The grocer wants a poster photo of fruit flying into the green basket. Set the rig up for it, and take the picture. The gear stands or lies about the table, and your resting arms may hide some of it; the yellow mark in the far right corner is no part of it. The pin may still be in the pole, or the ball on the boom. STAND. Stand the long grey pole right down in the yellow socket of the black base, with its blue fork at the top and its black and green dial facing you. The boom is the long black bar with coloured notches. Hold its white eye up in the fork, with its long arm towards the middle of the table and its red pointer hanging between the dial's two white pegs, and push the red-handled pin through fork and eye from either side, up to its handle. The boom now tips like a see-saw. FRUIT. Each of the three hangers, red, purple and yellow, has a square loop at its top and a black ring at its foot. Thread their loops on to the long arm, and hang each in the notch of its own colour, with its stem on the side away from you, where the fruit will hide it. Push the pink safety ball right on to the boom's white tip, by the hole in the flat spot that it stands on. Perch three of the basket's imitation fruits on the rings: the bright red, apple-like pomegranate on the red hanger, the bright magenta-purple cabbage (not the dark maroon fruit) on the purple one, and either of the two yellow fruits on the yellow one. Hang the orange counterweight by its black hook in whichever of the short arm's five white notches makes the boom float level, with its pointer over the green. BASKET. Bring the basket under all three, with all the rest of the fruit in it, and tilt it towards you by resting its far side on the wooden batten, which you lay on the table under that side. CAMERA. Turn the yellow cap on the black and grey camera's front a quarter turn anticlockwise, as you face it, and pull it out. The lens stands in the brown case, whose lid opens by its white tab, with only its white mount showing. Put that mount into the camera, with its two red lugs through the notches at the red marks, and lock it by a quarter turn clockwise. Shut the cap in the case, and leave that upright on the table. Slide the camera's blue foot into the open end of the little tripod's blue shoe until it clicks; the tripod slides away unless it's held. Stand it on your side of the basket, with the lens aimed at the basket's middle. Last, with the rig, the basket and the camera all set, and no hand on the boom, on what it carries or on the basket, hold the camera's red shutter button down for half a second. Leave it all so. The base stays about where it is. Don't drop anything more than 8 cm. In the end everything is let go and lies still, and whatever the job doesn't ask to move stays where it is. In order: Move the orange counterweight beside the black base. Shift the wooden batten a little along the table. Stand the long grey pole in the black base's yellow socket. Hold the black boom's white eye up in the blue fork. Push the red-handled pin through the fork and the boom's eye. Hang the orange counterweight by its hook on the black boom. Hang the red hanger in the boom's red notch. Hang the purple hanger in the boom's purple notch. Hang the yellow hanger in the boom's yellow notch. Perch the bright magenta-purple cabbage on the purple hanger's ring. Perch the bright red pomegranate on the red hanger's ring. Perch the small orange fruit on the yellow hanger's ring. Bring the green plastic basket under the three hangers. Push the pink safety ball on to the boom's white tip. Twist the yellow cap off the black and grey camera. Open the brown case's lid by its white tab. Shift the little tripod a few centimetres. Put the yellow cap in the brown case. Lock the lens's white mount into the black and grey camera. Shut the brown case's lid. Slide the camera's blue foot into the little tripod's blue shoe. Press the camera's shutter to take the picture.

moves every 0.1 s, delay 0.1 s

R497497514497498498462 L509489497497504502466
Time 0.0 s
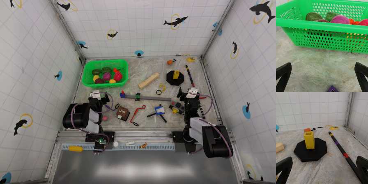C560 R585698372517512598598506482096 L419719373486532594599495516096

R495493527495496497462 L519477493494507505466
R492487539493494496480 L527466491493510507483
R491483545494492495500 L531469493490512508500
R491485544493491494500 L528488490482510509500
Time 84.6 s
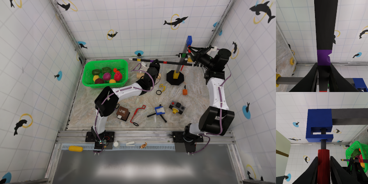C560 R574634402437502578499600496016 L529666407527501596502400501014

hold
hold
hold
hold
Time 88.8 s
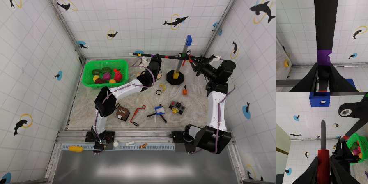C560 R573634383437503578499600495016 L530655408525500597504400499014

L499495499
L499495499
L498494502501500498490
L496493504
L497493506500500497490
L498495508500500497490
L498498511
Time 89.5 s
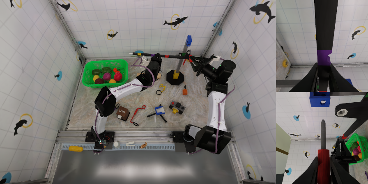C560 R573634383437503578499600495016 L530652408525499597502400498014

L499503513
R500500503500499500490 L500509515
R498500505 L503514516
R498499507 L506519516497502500490
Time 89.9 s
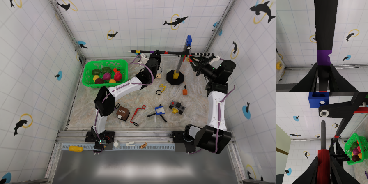C560 R573635383437504578499600494016 L528647410523496597499400496014

R498496507 L508525516496502501490
R497493507 L510530516495502502490
R497490507503499499490 L512535516495503503490
R497487507504499499490 L512537516494503504490
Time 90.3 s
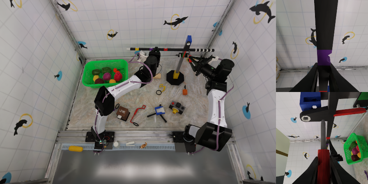C560 R573638386436506577497600490016 L527643412522494597497400494014

R497484507505500498490 L512536516494503503490
R497482506506500498490 L512534516495503503490
R497482505507500498490 L511533514495503503490
R498482503507501498490 L511534513495503503490
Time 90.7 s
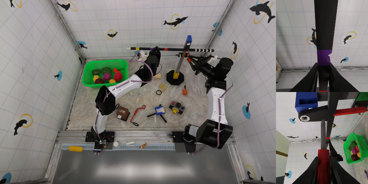C560 R573639388436506576497599490016 L528644413522495597498400495014

R498482502506501498490 L510534513495503503490
R498482501506501498490 L510534512495502502490
R498482501506501498490 L510534512495502502490
R498483501506501498490 L510534512495502502490
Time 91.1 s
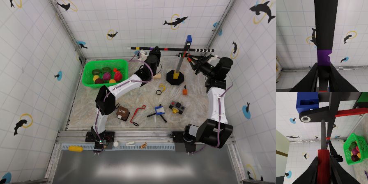C560 R573638388436506577498600491016 L528645414523495597498400495014

R498486501505500499490 L508532510495502503490
R499491501504500499490 L505522507497501502490
R500496501 L499510504
L496504503
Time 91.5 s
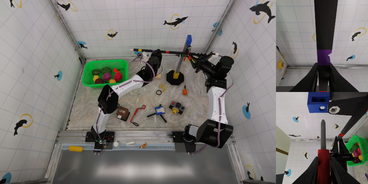C560 R573634389436503577499600495016 L531652416527499596500400499014

L496503502
L496503502
L496503502
L496503502
L496502501
L497503501
L497503501
L497503501
L497502501
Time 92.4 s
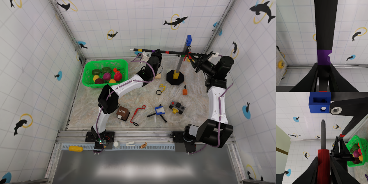C560 R573634389436503577499600496016 L531652416527499596500400499014

L497502501
L497501501
L497501501
L497501501
L497501501
L498501501
L498500501
L498500501
L498500501
L498500501
L498500501
L498500501
hold
L497502500
L495503500
L494503501
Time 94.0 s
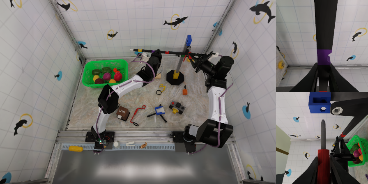C560 R573634389436503577499600496016 L530653416525499597500400499014

L495501501
L508492496502506498490
L516490493502508498490
L516491494502508498490
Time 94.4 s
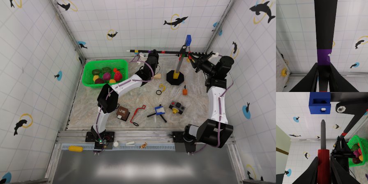C560 R573634389436503577499600496016 L525656419519501598502400501014

L517491495502508498490
L517491497502508498490
L517490498502508498490
L517490499502508498490
L517490500502508498490
L516490500502507498490
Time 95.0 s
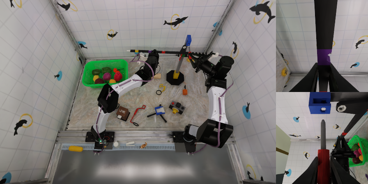C560 R573634389436503577499600496016 L526656420519501598502400501014

L515490500502507498490
L514490499502507498490
L514491499502507498490
L514490498502507498490
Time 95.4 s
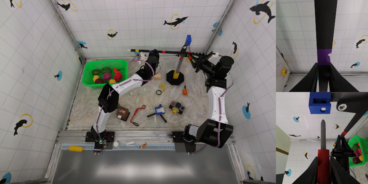C560 R573634389436503577499600496016 L527656420520502598502400501014

L514490498502507498490
L514490498502507498490
L513491498502507498490
L512491497502507498490
L511491496502506498490
L510491495502505498490
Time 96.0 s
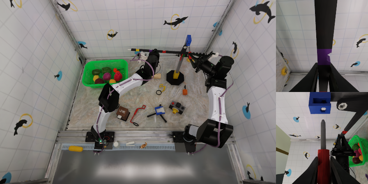C560 R573634389436503577499600496016 L527656421521502598502400501014

L510492495502504498490
L508494495501504498490
L508496495501503499490
L506497495501503499490
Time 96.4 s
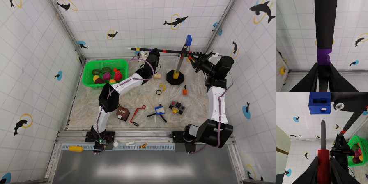C560 R573634389436503577499600496016 L528654421523501597502400500014

L505497496
L502497497
L501497498
L500497498
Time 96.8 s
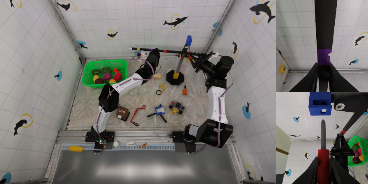C560 R573634389436503577499600496016 L528654421524500597501400500014

L500498498
hold
hold
hold
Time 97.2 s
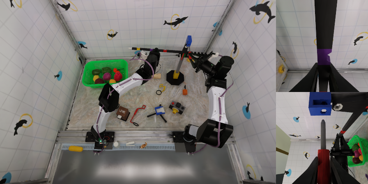C560 R573634389436503577499600496016 L528654421524499597501400499014

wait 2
L503500496
L506499493
L505499493
L503498494
L500498496
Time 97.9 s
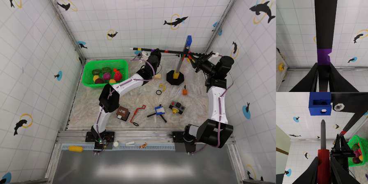C560 R573634389436503577499600496016 L531654419526499596500400499014

L498497498
L498497498
L498496498
L497494498
L496493498500498499490
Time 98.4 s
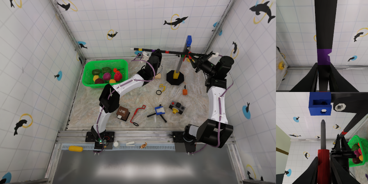C560 R573634389436503577499600496016 L532654418527499596500400499014

L496491499
L495490499
L495488499
L495487499
L495487499
L495487499
L495487499
L495488499
L495489499
L496492499
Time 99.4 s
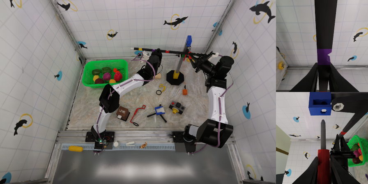C560 R573634389436503577499600496016 L532653418526500596501400500014

L497492499
L497493499
L498493499
L498494499
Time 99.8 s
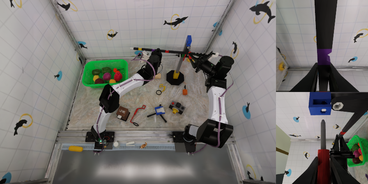C560 R573634389436503577499600496016 L531652419525500597501400500014

L499494499
L499494499
L499494499
L499494499
L499494499
L499494499
L499494499
L499494499
L499495499
L499495499
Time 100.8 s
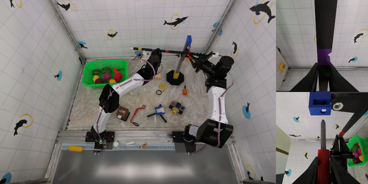C560 R573634389436503577499600496016 L531652418525501597502400500014

L500495499
L500495500
L500495500
L500495500
L500495499
L500496500
L500496500
L500496499
L500496499
L497498501500500500490
L495501502
L494503502
L494504503
L495507503
L497509504
L498510505
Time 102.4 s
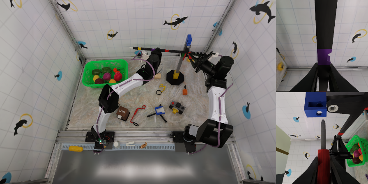C560 R573634389436503577499600496016 L531650418525500597501400500014

L498509506500500500490
L498508506
L498506506
L499505506
L498503506
L498502506
L498501506
L498501506
L498501506
L498503506
L499504506
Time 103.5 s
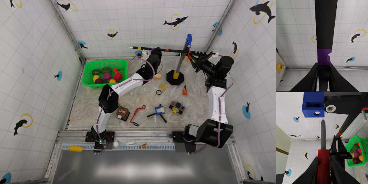C560 R573634389436503577499600496016 L531650418525499597500400499014

L498505506
L498505506
L499505506
L499505505
L500506504
L501506503
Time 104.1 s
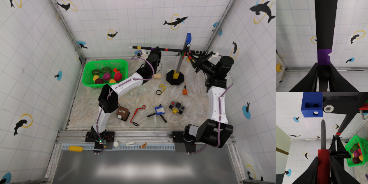C560 R573634389436503577499600496016 L530649419525499597500400499014

L501506503
L501506503
L501506503
L501506502
L501506502
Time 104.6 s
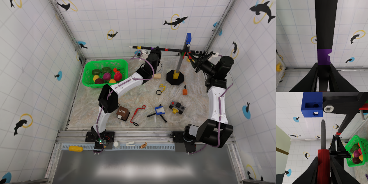C560 R573634389436503577499600496016 L530649419525499597500400499014

L501506502
L501506502
L501506502
L501505502
L501505502
L501505501
L501505501
L501505501
L501505500
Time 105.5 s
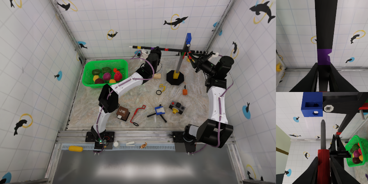C560 R573634389436503577499600496016 L530649419525499597500400499014

L501505500
L501504500
L501504500
L501504500
L501504500
L501504500
L501504500
L500503500
L500504500
L500503500
L500503500
L500503500
L500503500
L500503500
L499503500
L497503500
L498502498
L498502497499501501490
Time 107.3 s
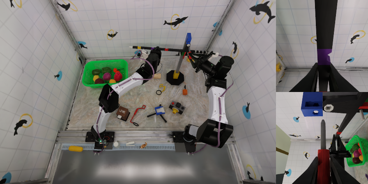C560 R573634389436503577499600496016 L530650419525499597500400499014

L499498496
L499493495
L498489495
L498486495
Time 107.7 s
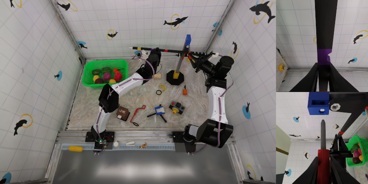C560 R573634389436503577499600496016 L530652420525501597501400501014

L498484495
L498482495
L498483495
L498482495
L498483495
L498483495
L498483495
L498483495
L498483496
L498484496
L498485496
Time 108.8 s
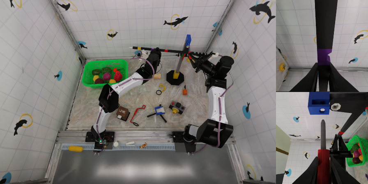C560 R573634389436503577499600496016 L530651419525502597502400501014

L498486496
L498486496
L498486496
L498487496
L498487497503500498490
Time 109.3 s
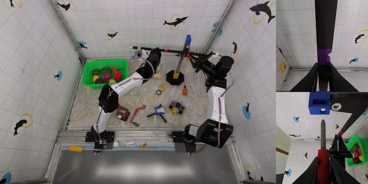C560 R573634389436503577499600496016 L530651419525503597503400502014

L499487497503500498490
L500489498503500498490
L500491498502500498490
L500493499
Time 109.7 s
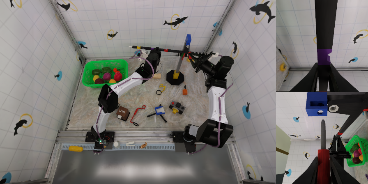C560 R573634389436503577499600496016 L529650419525502597503400501014

L500493499
L499493500
L499493500
L499494500
L500494500
L500496500
L500497500
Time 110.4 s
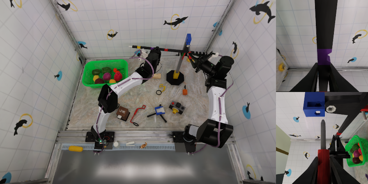C560 R573634389436503577499600496016 L529648419525501597502400500014

hold
L500502500
L500503500
L500504501
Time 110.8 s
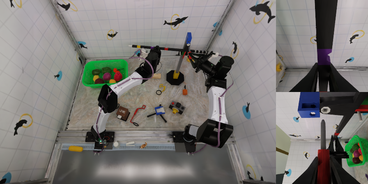C560 R573634389436503577499600496016 L529647419525499597501400499014

L500504500
L501504500
L501504500
L500504501
L498504502
L495504502
L497504503
L497505504
L498505505
L498505506
L498503505
L499502505
L499500505
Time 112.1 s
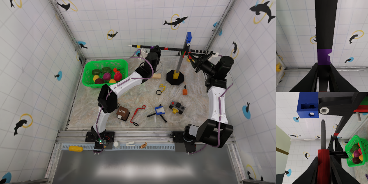C560 R573634389436503577499600496016 L529647419525499597501400499014

L499499505
L499499505
L499502506
L499507506
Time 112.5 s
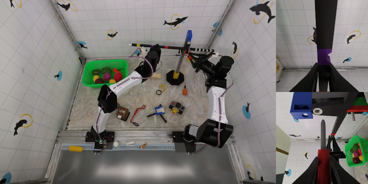C560 R573634389436503577499600496016 L529644419525498597500400498014

L499510506498500502490
L500513506497500503490
L500514506497500503490
L500514505497500503490
L501514505497500503490
L501514505497500503490
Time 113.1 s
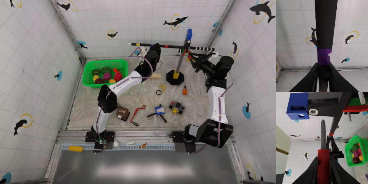C560 R573634389436503577499600496016 L528642419525497597499400497014

L502513504497500503490
L503512503497500502490
L503510503
L503510503
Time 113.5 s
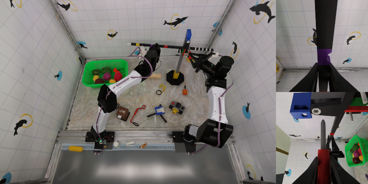C560 R573634389436503577499600496016 L528643419525499597500400499014

L503510502
L503510503
L503509502
L503509502
L503508502
